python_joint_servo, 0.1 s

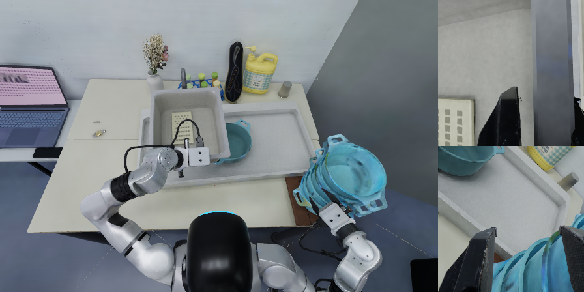R joints 35 -45 -94 -39 42 35 71, 160 -300 276, 91 25 -34, 41 -72 56, 35. L joints -107 70 -54 -24 -51 65 -49, 298 50 265, 43 -49 -76, -88 -7 -46, 15. Camera -21 27 868, 51 -7 -86, -4 -100 5
right.servo_j([0.619, -0.789, -1.646, -0.675, 0.735, 0.612, 1.242])
right.gripper.move(0.035)
left.servo_j([-1.866, 1.216, -0.941, -0.418, -0.887, 1.135, -0.851])
left.gripper.move(0.015)

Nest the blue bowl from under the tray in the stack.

right.servo_j([0.553, -0.664, -1.385, -0.736, 0.535, 0.389, 1.220])
right.gripper.move(0.036)
left.servo_j([-1.867, 1.216, -0.943, -0.416, -0.886, 1.134, -0.854])
left.gripper.move(0.000)
